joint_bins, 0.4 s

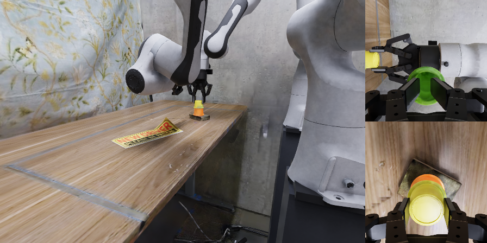R joints -19 9 21 -142 -6 150 53, 478 -223 100, 1 0 -100, -100 0 -1, 39. L joints 47 35 -53 -132 -79 115 17, 483 -32 220, 2 -100 -1, 1 -1 100, 20. Camera 119 753 254, 41 -88 -25, -91 -42 0

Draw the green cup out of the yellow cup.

128 127 128 128 127 128 129 227 128 128 128 128 128 128 128 151
